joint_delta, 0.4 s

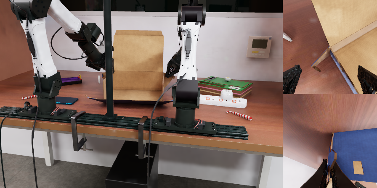R joints 2 117 88 -50 -31 102, 422 -149 87, 15 53 -84, -99 15 -8, 4. L joints -13 81 45 -15 8 11, 352 149 112, 59 -27 -76, -43 -90 -1, 86. Camera -749 -257 367, 93 19 -31, 20 -98 1

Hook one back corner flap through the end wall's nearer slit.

R498500499502501507496 L497534498532498497501
